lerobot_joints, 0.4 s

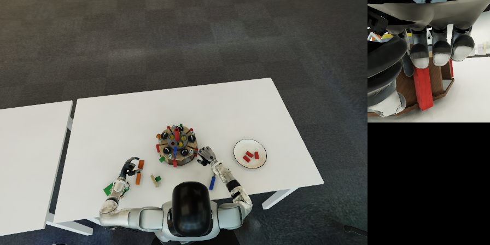R joints -20 -33 34 18 -48 -12 -11, 352 -53 51, 29 49 -82, -79 -37 -49, 32, tips -13 -75 136, -14 -119 135, 2 -82 86, 16 -84 82, 28 -86 76. L joints -9 73 -61 24 -62 -42 0, 297 250 96, 39 -92 -8, 92 39 -4, 51, tips 13 65 139, 10 130 135, 17 82 84, 30 83 78, 44 87 71. Camera -136 10 1121, 56 0 -83, -2 -100 -2
{"right_j1.pos": -19.7, "right_j2.pos": -32.8, "right_j3.pos": 34.4, "right_j4.pos": 17.5, "right_j5.pos": -47.6, "right_j6.pos": -11.8, "right_j7.pos": -10.6, "right_grip.pos": 41, "right_thumb_x.pos": -12.8, "right_thumb_y.pos": -74.7, "right_thumb_z.pos": 136.1, "right_index_x.pos": -13.8, "right_index_y.pos": -118.8, "right_index_z.pos": 134.6, "right_middle_x.pos": 1.6, "right_middle_y.pos": -82.4, "right_middle_z.pos": 85.8, "right_ring_x.pos": 15.6, "right_ring_y.pos": -84.0, "right_ring_z.pos": 81.7, "right_little_x.pos": 28.3, "right_little_y.pos": -86.4, "right_little_z.pos": 75.8, "left_j1.pos": -9.3, "left_j2.pos": 72.6, "left_j3.pos": -61.1, "left_j4.pos": 23.7, "left_j5.pos": -62.0, "left_j6.pos": -42.3, "left_j7.pos": 0.1, "left_grip.pos": 67, "left_thumb_x.pos": 12.6, "left_thumb_y.pos": 64.9, "left_thumb_z.pos": 138.5, "left_index_x.pos": 10.1, "left_index_y.pos": 130.3, "left_index_z.pos": 135.4, "left_middle_x.pos": 17.0, "left_middle_y.pos": 81.7, "left_middle_z.pos": 84.4, "left_ring_x.pos": 30.2, "left_ring_y.pos": 83.3, "left_ring_z.pos": 78.3, "left_little_x.pos": 43.8, "left_little_y.pos": 86.8, "left_little_z.pos": 71.1}

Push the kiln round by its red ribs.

{"right_j1.pos": -21.5, "right_j2.pos": -33.5, "right_j3.pos": 33.7, "right_j4.pos": 21.3, "right_j5.pos": -46.7, "right_j6.pos": -13.9, "right_j7.pos": -11.6, "right_grip.pos": 45, "right_thumb_x.pos": -12.5, "right_thumb_y.pos": -75.6, "right_thumb_z.pos": 135.8, "right_index_x.pos": -13.7, "right_index_y.pos": -118.6, "right_index_z.pos": 134.6, "right_middle_x.pos": 1.6, "right_middle_y.pos": -82.4, "right_middle_z.pos": 85.9, "right_ring_x.pos": 15.6, "right_ring_y.pos": -84.0, "right_ring_z.pos": 81.6, "right_little_x.pos": 28.3, "right_little_y.pos": -86.4, "right_little_z.pos": 75.8, "left_j1.pos": -9.3, "left_j2.pos": 72.6, "left_j3.pos": -61.1, "left_j4.pos": 23.7, "left_j5.pos": -62.0, "left_j6.pos": -42.3, "left_j7.pos": 0.1, "left_grip.pos": 70, "left_thumb_x.pos": 12.7, "left_thumb_y.pos": 65.1, "left_thumb_z.pos": 138.5, "left_index_x.pos": 10.1, "left_index_y.pos": 130.2, "left_index_z.pos": 135.4, "left_middle_x.pos": 17.0, "left_middle_y.pos": 81.7, "left_middle_z.pos": 84.4, "left_ring_x.pos": 30.1, "left_ring_y.pos": 83.3, "left_ring_z.pos": 78.2, "left_little_x.pos": 43.8, "left_little_y.pos": 86.8, "left_little_z.pos": 71.1}
